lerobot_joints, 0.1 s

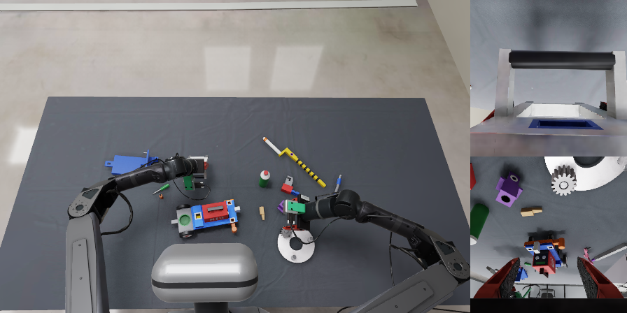R joints 28 111 -52 4 -48 -31, 359 -235 161, 11 61 -78, -99 12 -4, 74. L joints -27 161 -91 39 66 105, 584 87 107, 46 -18 -87, 7 98 -16, 82. Camera 65 -30 1208, 45 -3 -89, -3 -100 2
{"right_j1.pos": 27.7, "right_j2.pos": 110.7, "right_j3.pos": -52.4, "right_j4.pos": 4.2, "right_j5.pos": -48.1, "right_j6.pos": -31.0, "right_grip.pos": 76, "left_j1.pos": -27.1, "left_j2.pos": 161.2, "left_j3.pos": -90.6, "left_j4.pos": 38.9, "left_j5.pos": 65.7, "left_j6.pos": 104.8, "left_grip.pos": 84}

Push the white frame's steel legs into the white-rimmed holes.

{"right_j1.pos": 27.7, "right_j2.pos": 110.7, "right_j3.pos": -52.4, "right_j4.pos": 4.2, "right_j5.pos": -48.1, "right_j6.pos": -31.0, "right_grip.pos": 77, "left_j1.pos": -29.0, "left_j2.pos": 161.3, "left_j3.pos": -88.7, "left_j4.pos": 35.8, "left_j5.pos": 64.9, "left_j6.pos": 95.5, "left_grip.pos": 42}
